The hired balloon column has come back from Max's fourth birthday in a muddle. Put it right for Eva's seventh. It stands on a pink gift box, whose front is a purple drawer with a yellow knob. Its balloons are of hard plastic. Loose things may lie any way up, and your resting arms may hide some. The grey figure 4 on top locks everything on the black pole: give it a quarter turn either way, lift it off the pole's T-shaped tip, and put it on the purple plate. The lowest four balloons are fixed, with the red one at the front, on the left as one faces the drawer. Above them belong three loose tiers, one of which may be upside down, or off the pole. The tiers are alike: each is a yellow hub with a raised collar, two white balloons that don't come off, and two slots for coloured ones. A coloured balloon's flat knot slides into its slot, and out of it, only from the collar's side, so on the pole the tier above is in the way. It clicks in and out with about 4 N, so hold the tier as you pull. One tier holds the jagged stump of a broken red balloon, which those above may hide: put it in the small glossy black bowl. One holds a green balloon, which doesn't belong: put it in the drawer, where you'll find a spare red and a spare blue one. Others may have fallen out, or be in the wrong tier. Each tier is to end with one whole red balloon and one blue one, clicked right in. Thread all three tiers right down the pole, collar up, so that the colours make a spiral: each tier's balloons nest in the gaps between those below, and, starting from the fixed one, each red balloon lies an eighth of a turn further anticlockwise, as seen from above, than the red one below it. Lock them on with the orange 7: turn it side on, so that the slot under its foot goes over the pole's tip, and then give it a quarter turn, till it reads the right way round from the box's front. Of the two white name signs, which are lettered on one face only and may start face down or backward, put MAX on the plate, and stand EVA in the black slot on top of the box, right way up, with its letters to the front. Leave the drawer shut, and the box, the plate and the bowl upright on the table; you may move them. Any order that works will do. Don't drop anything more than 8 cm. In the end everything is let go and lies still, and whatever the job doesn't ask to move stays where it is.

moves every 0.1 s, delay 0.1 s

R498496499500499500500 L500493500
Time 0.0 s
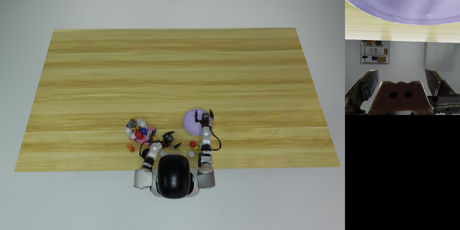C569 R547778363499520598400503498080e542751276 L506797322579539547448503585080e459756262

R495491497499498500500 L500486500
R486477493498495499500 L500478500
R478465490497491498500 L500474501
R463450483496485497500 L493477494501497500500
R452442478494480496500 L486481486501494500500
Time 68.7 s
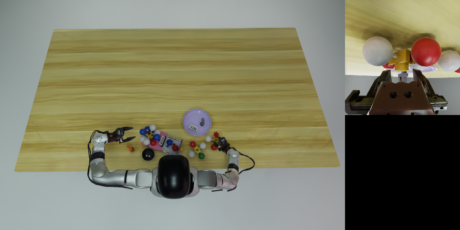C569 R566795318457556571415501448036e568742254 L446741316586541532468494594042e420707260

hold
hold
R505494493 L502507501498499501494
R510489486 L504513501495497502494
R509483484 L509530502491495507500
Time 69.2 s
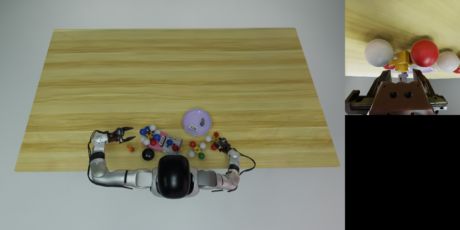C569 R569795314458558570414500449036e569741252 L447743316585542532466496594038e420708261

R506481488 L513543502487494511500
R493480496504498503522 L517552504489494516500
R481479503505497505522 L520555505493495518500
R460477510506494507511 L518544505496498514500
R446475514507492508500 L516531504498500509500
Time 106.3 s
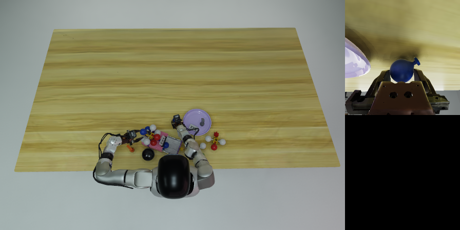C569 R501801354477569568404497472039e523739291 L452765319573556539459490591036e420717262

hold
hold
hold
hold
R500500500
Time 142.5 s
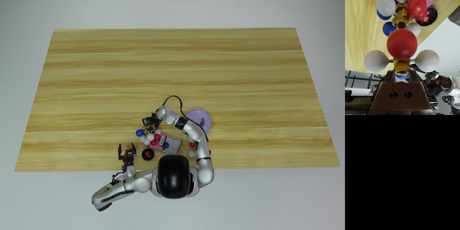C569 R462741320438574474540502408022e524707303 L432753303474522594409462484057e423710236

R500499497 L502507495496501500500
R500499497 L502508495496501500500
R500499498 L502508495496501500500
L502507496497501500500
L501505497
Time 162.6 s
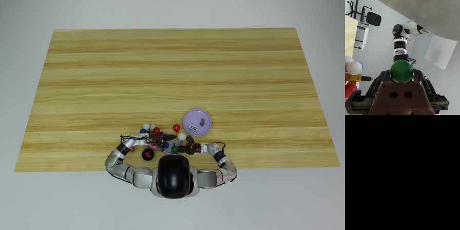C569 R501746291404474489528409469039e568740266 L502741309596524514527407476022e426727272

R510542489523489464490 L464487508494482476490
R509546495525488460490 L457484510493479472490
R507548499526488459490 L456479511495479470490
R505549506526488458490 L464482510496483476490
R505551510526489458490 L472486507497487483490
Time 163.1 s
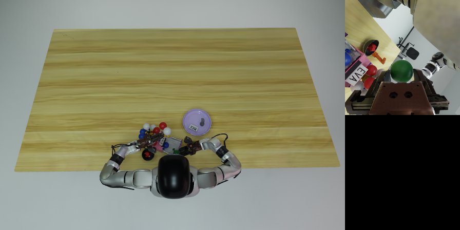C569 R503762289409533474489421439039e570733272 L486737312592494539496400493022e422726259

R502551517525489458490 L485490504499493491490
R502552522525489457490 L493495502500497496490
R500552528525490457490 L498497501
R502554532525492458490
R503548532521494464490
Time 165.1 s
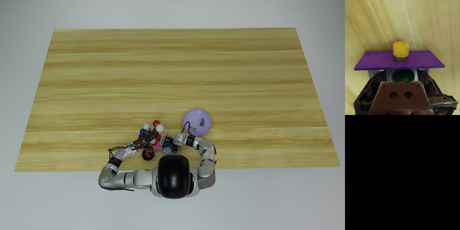C569 R499800306481598496468490406052e540736294 L480734314586484548485401494022e422725256

hold
hold
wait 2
R501491500
R503482500
R503475500500500502500
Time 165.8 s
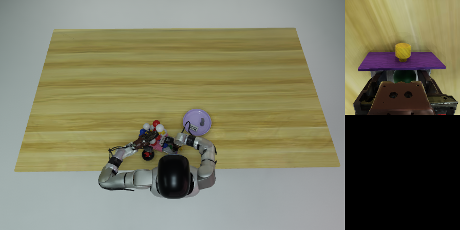C569 R500798307483598498468492406052e541735294 L480734314587484548485401494022e422725256

R501472499499499503500
R496475500499495510500
R491478501498491516500
R484484502497486526500
R479489503497482533500
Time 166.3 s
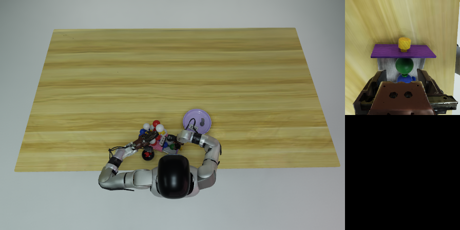C569 R500789308470595495474487404052e547731295 L480734314587484548485401494022e422725256

R478499504497480536500
R479507505498480535500
R484513506499484528500
R488515506500488522500
R493512505500493514500
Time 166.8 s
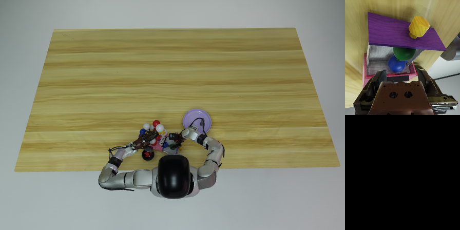C569 R491792309431569477510478403052e550735292 L480734314587484548485401494022e422725256

R497509504500496509500
R500504504501499504500
R500502502
hold
hold
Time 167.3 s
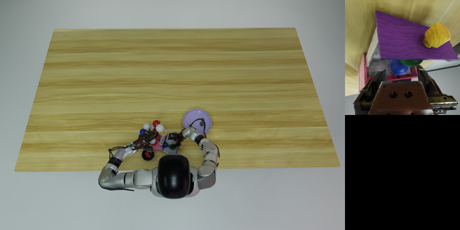C569 R490794310427564475515480403052e545739291 L480734314587484548485401494022e422725256

R496502500497505500495
R493504500495508500495
R489505500494510499500
R487505499494510499500
R487507498495508499500
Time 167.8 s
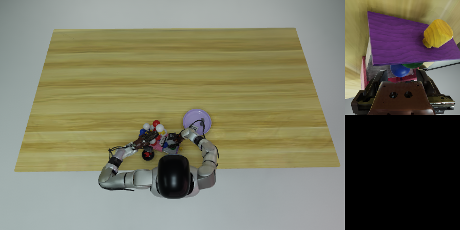C569 R488796310426564479508476403048e543740290 L480734314587484548485401494022e422725256

R486508497496505500500
R488509498498503500500
R490509498
R494506499500501500460
R497503499500501500460
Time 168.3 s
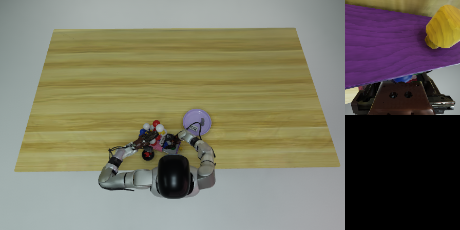C569 R483799310425563481501472404043e539742289 L480734314587484548485401494022e422725256

R499501498500500500462
R499501498500500500462
R499501498499500500462
R499501498
hold
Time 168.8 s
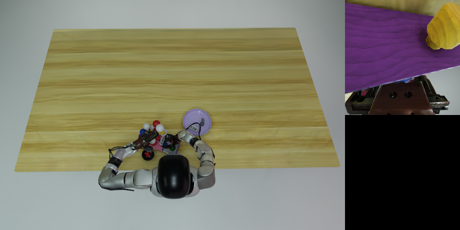C569 R483799310424563481501473404039e538742289 L480734314587484548485401494022e422725256

hold
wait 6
R504499498
R508497497
R509494495
R509491495
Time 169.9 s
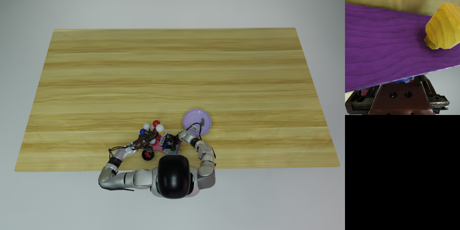C569 R484799309425563481501472404039e540742289 L480734314587484548485401494022e422725256

R507485496
R505478497501499503490
R503469497501499503490
R503462498501499503490
R505464498 L503500501497499502490
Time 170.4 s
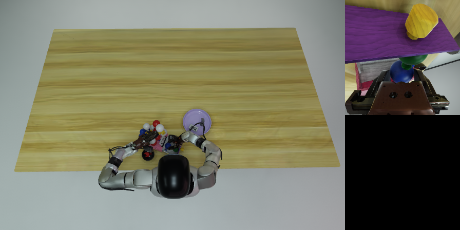C569 R489791307425564481501472404039e551738288 L480734314587484548485401494022e422724256

R506468498501499501490 L506499502493499504490
R512476501508502500490 L514499504485499508490
R516477504516503500490 L520499506478499511490
R529480508527504497490 L527505508470498515490
R538480512536505494490 L531513508464497518490
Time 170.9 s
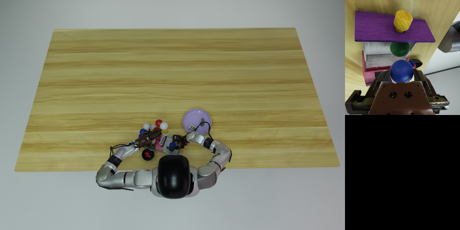C569 R500785306430571493494484401039e563730284 L486735317586510549502401516022e422721261

R543475519544504493490 L532523507460497519490
R541468522549503494490 L531532505458497520490
R536460525551500495490 L526539503461497519490
R532454524552498495490 L521541502465497519490
R523447522552494496490 L512536501473497515490
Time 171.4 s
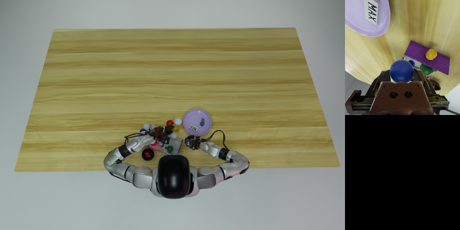C569 R522777313445571543488544411039e576719271 L500742320578552536525423558021e426724276

R517444518552492497490 L507528503481497512490
R507441511551488498490 L501518501490498507490
R500441504550485499490 L501507501496499503490
R489445495549480499490 L499502501
R482450488548478499490
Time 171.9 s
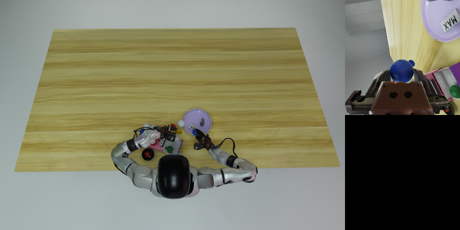C569 R529753320440524576503596472039e579711263 L503751320569568525532441574021e433726285

R475461481545474500490
R469469477542471500490
R466485477535469500490
R466496478530470499490
R474506486520477498490
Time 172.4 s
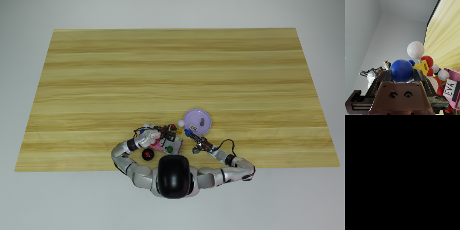C569 R517742313416487553502596528039e579716265 L503751320569568524532441574021e433726285

R482510493513484498490
R491507498506491498490
R497503499503496499490
hold
R500497500
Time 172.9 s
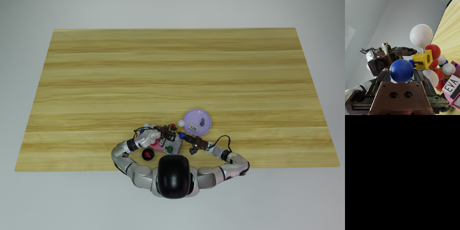C569 R511746311408482534498591541039e576723270 L503751320569568524532441574021e433726285

R500497500
R500497500
R499497500
R500497500
R500498500
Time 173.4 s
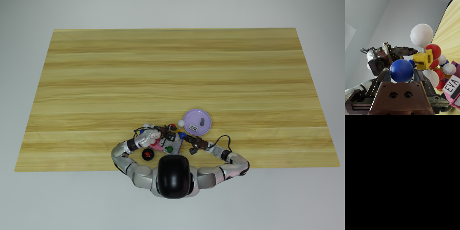C569 R511746311408482534498591542039e576723270 L503751320569568525532441574021e433726285

hold
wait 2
R499501502499498500490
R499503504499496499490
R500506505498495499490
R502509505497496499490
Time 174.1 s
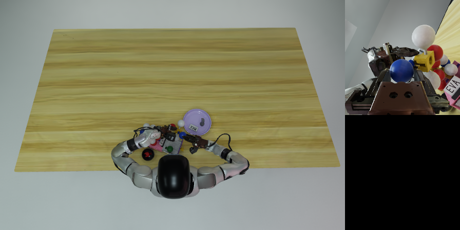C569 R510745312406482530496591542039e576723272 L503751320569568525532441574021e433726285

R504509505497498499490
R507508506
R505505504
R502503502
R501505500500501499490
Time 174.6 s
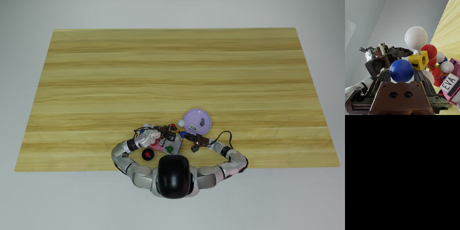C569 R512747313405483528496592540039e575723273 L503751320569568524532441574021e433726285

R501508498
R501507498
R501506499
R502504502498502498490
R504504504498502498490
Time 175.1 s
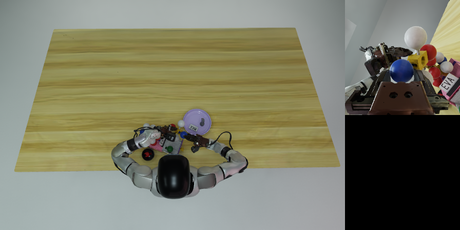C569 R512748313406483528496591541039e575724273 L503751320569568524533441574021e433726285

R503504503498502498490
R503504503
R504506503498502498490
R506508504498503497490
R507510504497504496490
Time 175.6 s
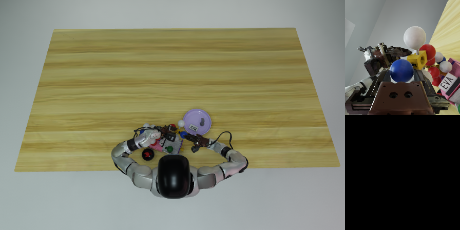C569 R513749314405485529498592540039e575723273 L503751320569568524532441574021e433726285

R506510504497504496490
R505508502498503498490
R504508502498503498490
R503505501499502499490
R501501499499501500490
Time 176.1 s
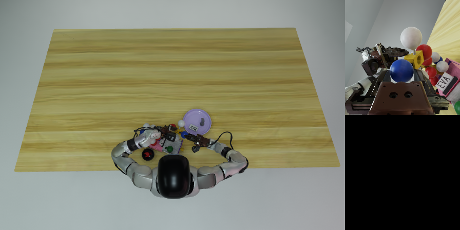C569 R513749314406486530499592540039e575723273 L503751320569568524533441574021e433726285

R504500497
R507500495
R506500496
R504501498 L498501502
R503502500 L497501502
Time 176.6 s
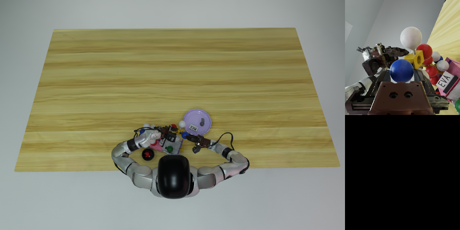C569 R514749313406486530499592540039e575722272 L504750319570567523534440573021e433726285

R503502500 L498501502
R503502500 L498501502
R503502500 L498501502
R503502500 L498501502
R503502500 L498501502
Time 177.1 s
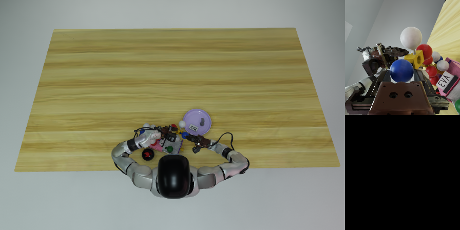C569 R514749313406486530499592540039e575722272 L504751319570567523533440573021e433726285

R503502500 L498501502
R503502500 L498501502
R503502500 L498501502
R503502500 L498501502
R503502500 L498501502
R500505503498501498490 L498501502
R498508506498502497490 L498501502
R499510506498502497490 L498501502
R502510504498502498490
R504509503499500500490
R505508503500499501490
R505509503500498501490
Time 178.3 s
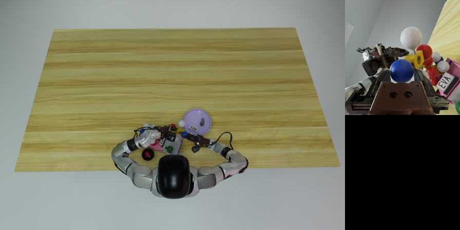C569 R513749314406484530497592539039e575724273 L504751320569568524533441574021e433726285

R505508503501499501490
R505508503
R504508503
R503506502499501496514
R501505501499501496509
